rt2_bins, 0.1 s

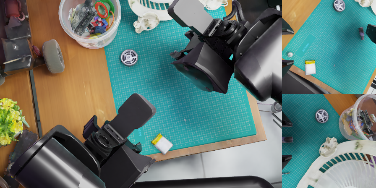R 464 -107 74, 37 34 -87, 69 -72 1, 49. L 291 53 84, 25 -33 -91, -83 -56 -2, 47. Camera 167 45 1010, 22 -4 -97, -19 -98 0

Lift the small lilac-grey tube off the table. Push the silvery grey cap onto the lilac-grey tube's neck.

0 128 129 125 127 129 129 138 127 127 124 129 130 126 140
